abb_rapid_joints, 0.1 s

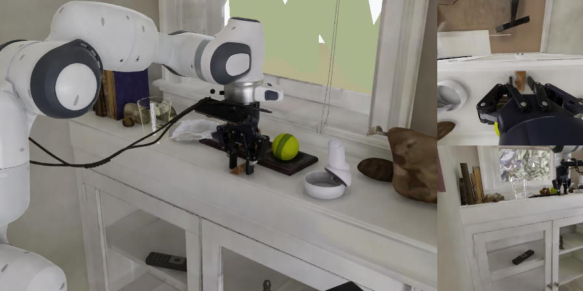R joints -1 10 -18 -98 3 107 -2, 580 -185 12, -2 0 -100, 29 96 -1, 47. Camera -492 -622 550, 84 39 -38, 42 -91 0
MoveAbsJ [-0.9,10.1,-18.3,-98.0,3.4,107.0,-2.1], vmax, fine, tool0;
g_MoveTo 47.0;

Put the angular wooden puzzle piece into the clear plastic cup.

MoveAbsJ [-0.8,9.7,-18.2,-99.7,3.6,110.0,-2.1], vmax, fine, tool0;
g_MoveTo 47.3;
